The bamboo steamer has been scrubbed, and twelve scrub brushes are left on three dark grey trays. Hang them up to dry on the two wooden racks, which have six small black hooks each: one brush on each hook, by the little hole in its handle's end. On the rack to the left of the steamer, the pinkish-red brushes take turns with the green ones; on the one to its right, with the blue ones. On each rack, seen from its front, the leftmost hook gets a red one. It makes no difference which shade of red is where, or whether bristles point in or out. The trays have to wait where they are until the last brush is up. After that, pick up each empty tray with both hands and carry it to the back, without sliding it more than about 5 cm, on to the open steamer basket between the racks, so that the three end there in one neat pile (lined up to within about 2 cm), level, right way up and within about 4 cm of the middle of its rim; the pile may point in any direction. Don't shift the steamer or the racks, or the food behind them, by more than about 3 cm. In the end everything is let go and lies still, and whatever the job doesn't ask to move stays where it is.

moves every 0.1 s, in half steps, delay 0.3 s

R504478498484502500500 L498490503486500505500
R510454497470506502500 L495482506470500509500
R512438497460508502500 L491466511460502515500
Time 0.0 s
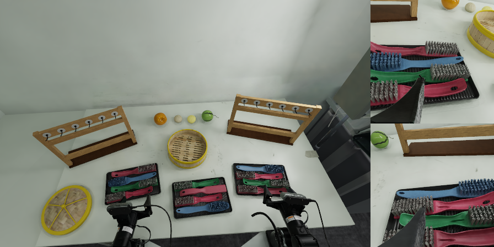C552 R596699319503537593599510493100 L447698310504540592599486502099

R514436495456510504500 L489456514459502516500
R512448494454510504460 L488450516458504515460
R509456495452510506460 L485446516456506517460
R508470493454510507460 L484446518458508518460
R505478494459508506467 L485450516462510516469
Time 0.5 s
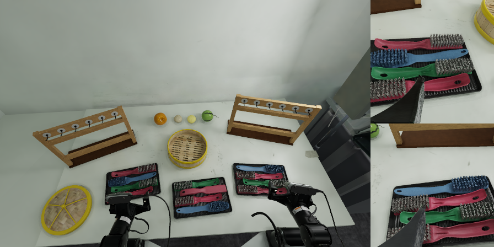C552 R598687319507559581599508485086 L445691312501561579600494504084

R502486494465506506481 L487458513470510512482
R501494496474504505494 L490466510475510509495
R501498496479504504500 L494472508481508505500
R500500497482502504500 L498476506483508502500
R501498498485502503500 L499480507486506502500
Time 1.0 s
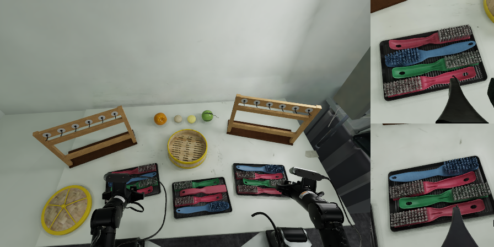C552 R599681318508578562597507478035 L442680315497578562600506498034

R500498500488500503500 L499484507489506501500
R498498499488500503500 L499484507490506500500
R498498499489500501500 L498484506489506501500
R498500499489500501500 L501484506490506500500
R500500500492500501500 L502490504493504499500
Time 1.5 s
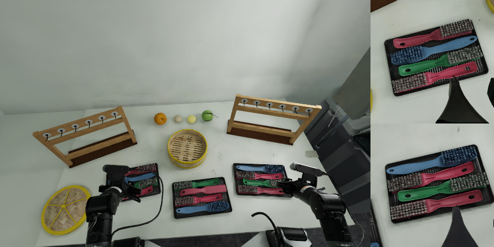C552 R599681317508584554597507475035 L441676316497583555599508494034

L503496502
L503498502
hold
hold
hold
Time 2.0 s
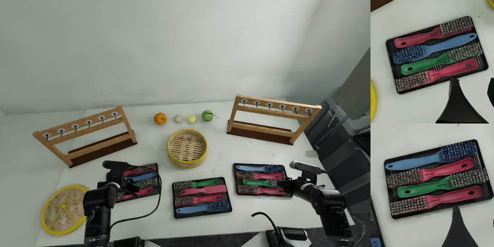C552 R599681317507586551597506475035 L440674317497585552599508491034

hold
hold
hold
hold
hold
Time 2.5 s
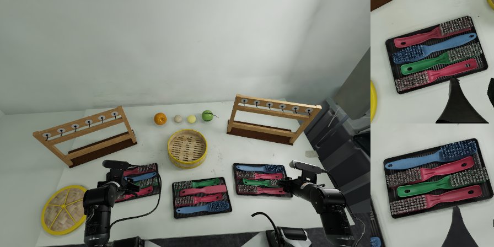C552 R600681317507586550597506475035 L440674317498586552599508491034

hold
R490496500503496502500 L499504504501486493500
R480492497505494504500 L498508506500472484500
R472488496508490503500 L496514512496462479500
R471486495508490503500 L495516516494458478500
R474486495508492503500 L492520519494458478494
R475486496508492503500 L490520523493456479494
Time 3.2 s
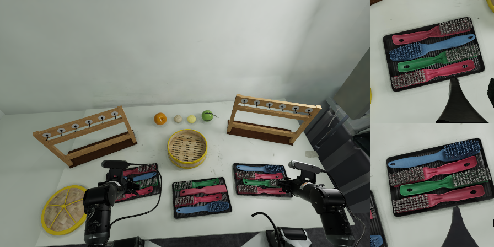C552 R597681317504586551597508479035 L441675317498587550600501502034

R478486496508492503500 L490520525492456481500
R478486496508492503500 L490522525492456481500
R478486496505492504500 L489524527492456484500
R477488494505490504500 L489526527492456484500
R475488496505490504500 L488526529491456485500
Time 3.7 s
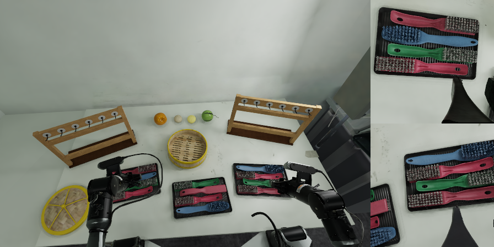C552 R591679316497584554598512486035 L440680321499591542594486532028

R475488496505490504500 L489528530491458485500
R477488497505492504500 L489530530490456487500
R478488496503492505500 L489530530490456487500
R478488496502492504500 L489532530489456489500
R475490496502490504500 L489534530489456491500
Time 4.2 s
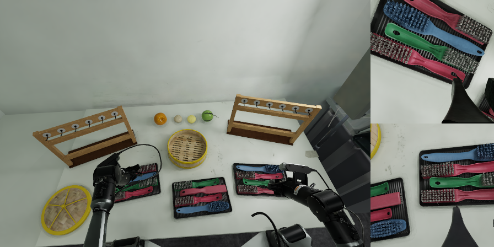C552 R585677316490584554599515494035 L439687326499595532577480560028

R471490495502490504500 L488536531489456491500
R474492497500492503500 L488536531489456491500
R474492497499494502500 L488538531489454494500
R474492497498494503500 L487540530489454494500
R474492497498492503500 L487542530488454496500
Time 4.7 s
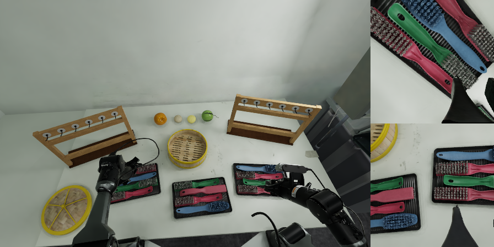C552 R579675315483583554598519501035 L437695332499598521553483583028

R474494497498492503500 L489544530490454497500
R470494497498492503500 L488546529490454497500
R467494494498492503500 L488546529490454500500
R470494497498494503500 L489546527490458500500
R476494499 L490540523492462501500
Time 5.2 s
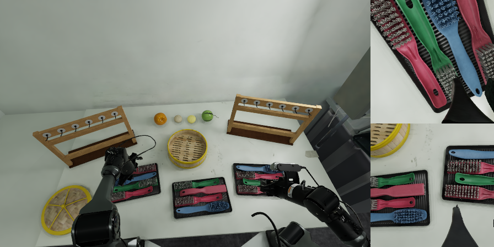C552 R573673314478583551597521508035 L436705337499600510522491597028

R480494500498496499500 L494534518493470502500
R490496500 L494520511496482502500
R492496501 L497516508498486503500
R493496499 L495514506498486503500
R492496501500500500500 L495516506498486503500
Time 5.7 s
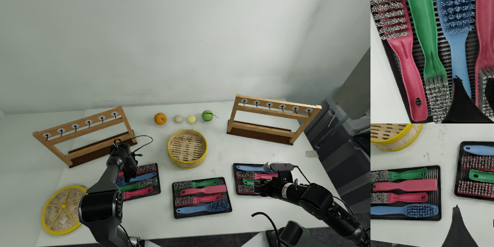C552 R568672313475584548597523510035 L434713341499600502497498600028

R493498502 L495518506498486503500
R492498501 L496516505498488503500
R490496500500498500500 L496516505498488503500
R493496502 L496512505498490503500
L496506505499494504500
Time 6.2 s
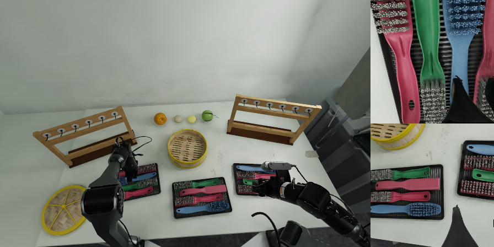C552 R566672313474585547597523512035 L434717342499600498487501599028

L498502503
hold
hold
hold
hold
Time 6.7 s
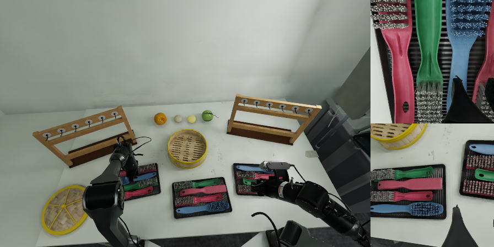C552 R565671313474585546597524511035 L434719343499600497483502598028

hold
hold
hold
hold
L497504495
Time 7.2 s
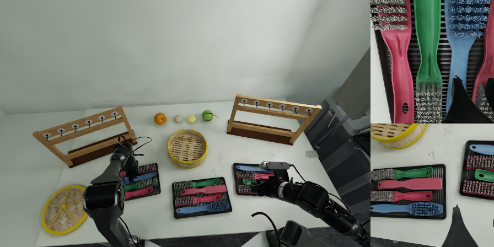C552 R565671313474585547597523512035 L434718343497600497483502599028

L495508491503500500500
L491510488
L491506488
L492506491504500501500
L492508491
L491510493506500499500
L491508495
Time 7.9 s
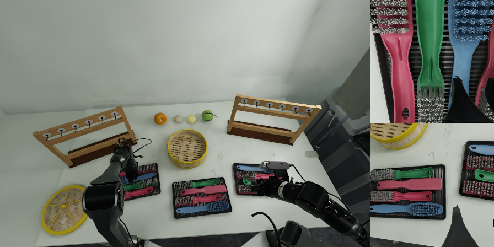C552 R565671313474585547597523512035 L433720342497600499482501598028

L492508497507500501500
L495508496
L495508496
L496510499
L497512500
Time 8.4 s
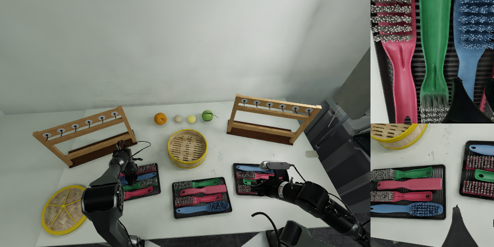C552 R565671313474585547597523512035 L432723341497600502482497598028

L499516502497502500500
L498514499
L498510496
hold
hold
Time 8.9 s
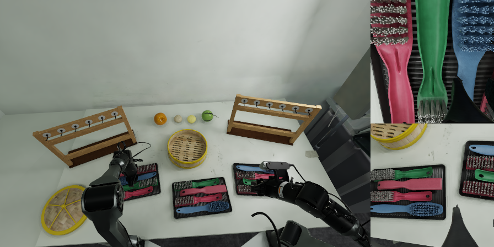C552 R565671313474585547597523512035 L432725341496600502482497598028

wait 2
L500508500498500499500
L500514500496500499500
L500514500
L499514502496500499500
L499514504496500499500
L499512504
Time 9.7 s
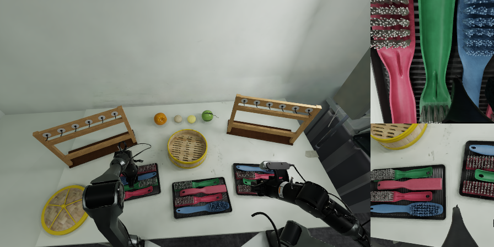C552 R565671313474585547597523512035 L432727340497600500482500598028

L499506504
L500504500
L500504500498500499483
L500504500498500499483
L500504497498500499490
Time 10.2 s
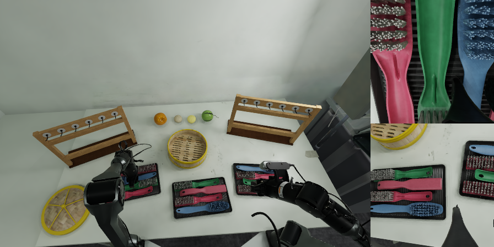C552 R565671313474585547597523512035 L432728341497600499482501598028

L498504499498500499490
L500504500498500499490
L501504498
L500500500
hold
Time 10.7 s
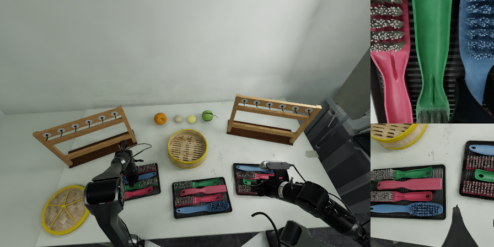C552 R565671313474585547597523512035 L432728341497600499483501599022

hold
hold
hold
R494496498512492507500 L499492502
R490490497526484513500 L500482500
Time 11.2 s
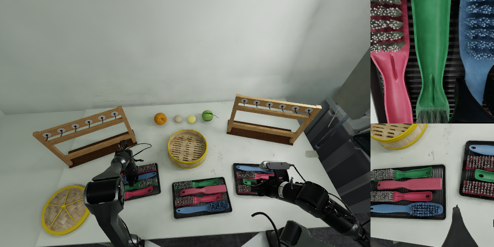C552 R565671313474585547597523512035 L432728341497600498483501599022

R487486497535478517500 L500462500
R486484499538476520500 L500444500
R486482499535478520511 L511420499512498494490
R486484499534478519511 L521406496523494487490
R488486499529482515506 L522416494524494483490
R490486497529482512500 L540430485520500480490
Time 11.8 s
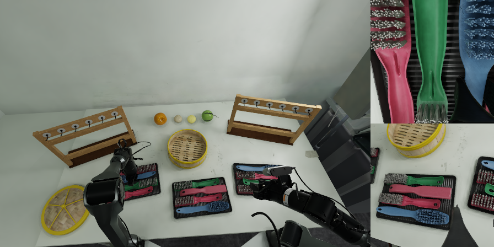C552 R562669313460571558591528529040 L432723342497600498483501599022

R490486497529484512500 L558440477517506478490
R490486497527484514500 L569442473516508477490
R487484497527486514500 L579448473514512475490
R485484496529484515500 L585452472513516474490
R487484495529484515500 L583458471513516474490
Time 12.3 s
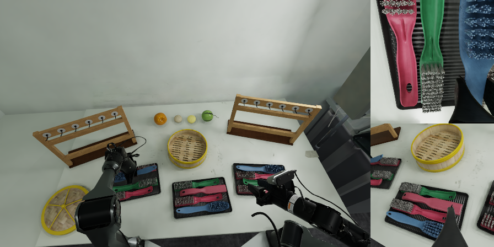C552 R560667312447555564584528546045 L439709340511599513481489598022

R485484493529486515500 L585458470511518473490
R485482493532486515500 L587458469511518473490
R486482492530486513500 L581460472510518475490
R486480492531486512500 L583460471510520475490
R486480492534486511500 L585458470511520473490
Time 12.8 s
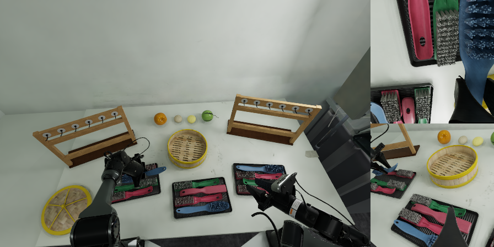C552 R557665311435538566576527559045 L455702336529594519489484598022

R488482493533488510500 L578460472511520476490
R486480492534488509500 L579458470510520475490
R483478492537488508500 L580456469511522473490
R486480492533490506500 L572460470510520475490
R483480489535490504500 L575458469510522475490
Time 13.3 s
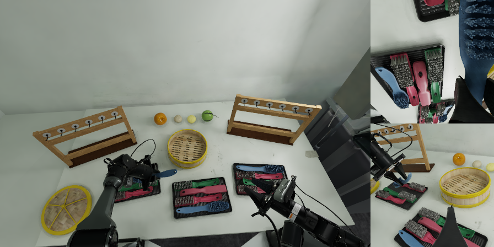C552 R554662310427520566568518571045 L470695331546587519498479598022

R481478488538490504500 L577454469509522472490
R484480488533492503500 L569458473508520476490
R481480488534490501500 L572454470508522473490
R477482487537490498500 L576450468509524472490
R479486488532492497500 L566454471507522475490
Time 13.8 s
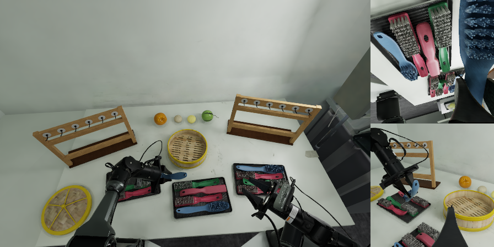C552 R550658309422503563563503578045 L484689327562576516507474596022

R477486487532490495500 L567452469507522472490
R473484486533488493500 L573448468508524471490
R476488489528490494500 L565452472507520475490
R476486489528488494500 L568450472505522474490
R473486489529486492500 L571444471505524471490
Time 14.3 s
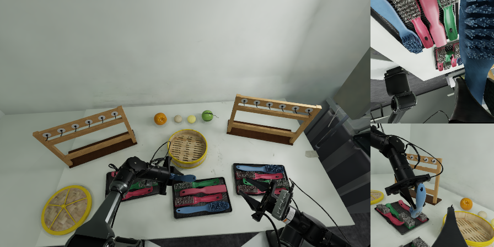C552 R546655307418491557557484580045 L497682323576564509516468593022

R477490490525486491500 L561448474505522474490
R474488487523480490500 L562446472505522471490
R473488486517478491500 L562446472504520472490
R472486483515476491500 L561446474504520472490
R481488488511484496500 L542456479503514480490
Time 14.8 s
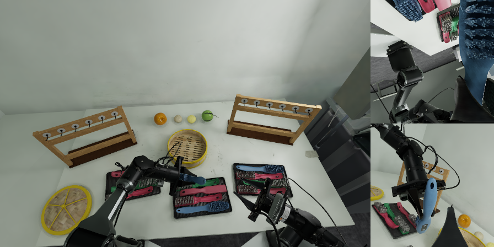C552 R541652306414487549550464579045 L509675319586552500522463590022

R487490495507486498500 L535460481504512482490
R488492499504488498500 L532462482505512484490
R488492499504488498500 L530462481504512482490
R491492498504488498500 L528464481502512484490
R493492499504490498500 L524466483503510487490
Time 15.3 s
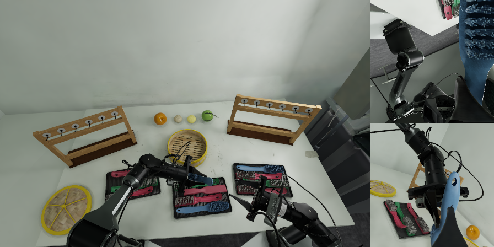C552 R537651303407489536537457582045 L518670316591542493525459588022

R493492499504492498500 L521468483503510487490
R493494499503492500500 L520470485503508487490
R494494501501494498500 L521470483503508487490
R496494502503494500500 L518468484504508488490
R499494502 L514472485503508490490
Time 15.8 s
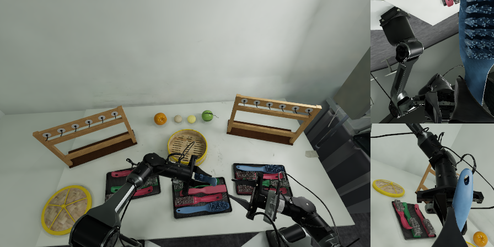C552 R534651303405491529529455584045 L522667315593536489527457586022

R499494502 L509476489503506492490
R502494501 L507478488502504494490
R500494503 L504478488502504494490
R502494501 L504480488502504494490
R502496501 L504480488502504494490
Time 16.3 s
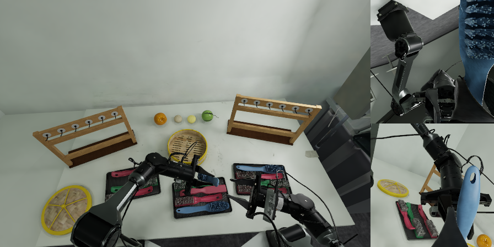C552 R534651303404492526527454585045 L524666315593534487527456586022

L503482490502504494490
L502484491
L499490494
L500494497
hold
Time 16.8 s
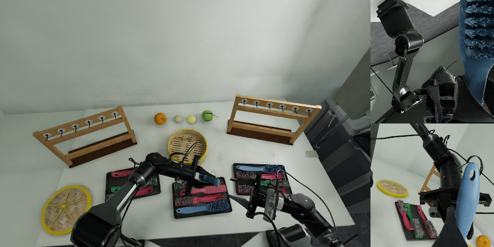C552 R534650303404491526527453584045 L524664314594532486528456585022

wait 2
R495498503502496501500
R491496505502492504500
R486496505502488504500
R485496503503486505500
R486498502505488504500
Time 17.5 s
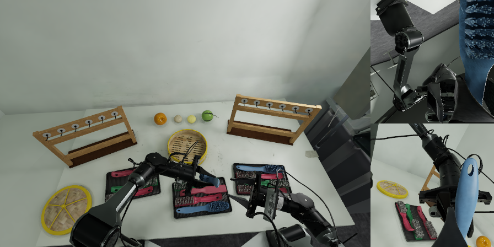C552 R533650304403490524526454585045 L524663313594531486528455585022

R487498500503490502500
R486498499503492502500
R486498499502492501500
R484500500
R485500503
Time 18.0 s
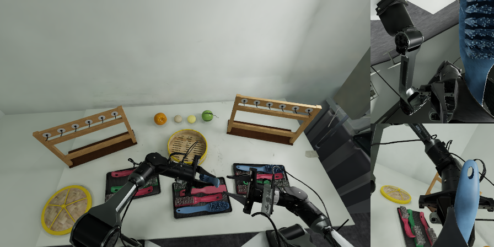C552 R531649305402488518522453586045 L524663313594531486528455585022

R485502503500500500500
R485502503
R483502505
R485504506
R483502505
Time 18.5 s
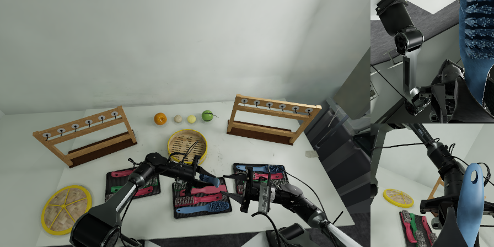C552 R528649305402486515520453586045 L524663313594531486528455585022

R483502505
R486502505
R490504503
R494504501
R497504498502498497500
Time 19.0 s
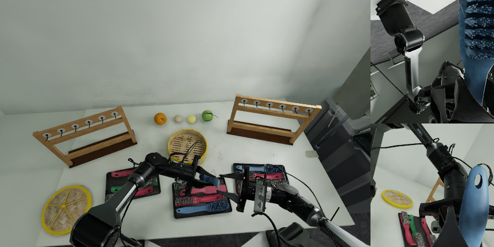C552 R525648306402486516521453586045 L524663313594531486528455585022

R498504499502498497467
R498504499501498496467
R498504496500498497480
R498504496501500498484
R498506496501500498484
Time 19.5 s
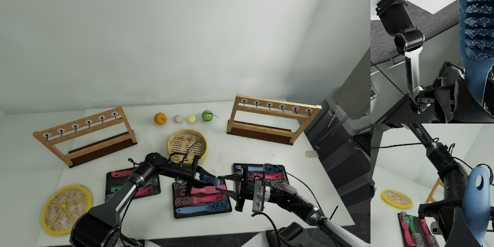C552 R524648306402487516520452586028 L524663313594531486528455585022

R500506500501500498484
R500504500
R500504500
R498504499
R500504500
R500504500
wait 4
L500500500499500502520
L500500500499500502520
L500500500499500502513
R500494500
R500492500
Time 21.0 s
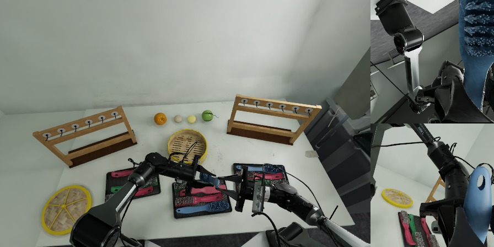C552 R524650306402488515519452585028 L524663313594531485528455585040

R500492500
R500492500
R500492500 L486498505503494500500
R500492500 L474492507504488498500
R514496498 L449486511507478498500
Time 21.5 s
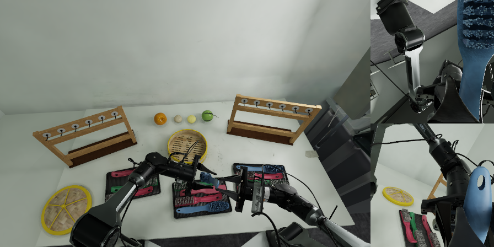C552 R524650306402488515519452585028 L524663313594531485528455585041

R527498498 L429484516510470497500
R524502496 L446488514507476498500
R530504488499510504490 L442496516511476506500
R540506488499524507490 L431502520513472513500
R535508494499524507490 L441506517510476513500
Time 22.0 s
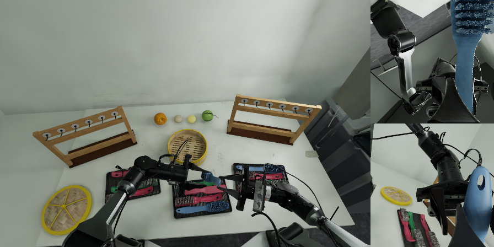C552 R527650307402488517521453586028 L515659315595530500516449585041

R542508508498530509490 L436514521508474516500
R551508512500536510490 L429522526505470519500
R544508512501530508490 L440520522505474517500
R548508523501532508490 L436526524502472520496
R552508531498536509490 L428530527501468521500
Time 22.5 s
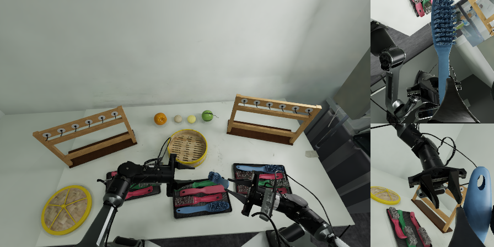C552 R534650306407483533537455581028 L502658318591538518508443581041

R543508526499530507490 L437528525499472517500
R547510531495532506490 L435532525496472518500
R552510538494534508490 L428536527495470519500
R547508534495530506490 L435532525495472519500
R547510537492530507490 L432536525492472519500
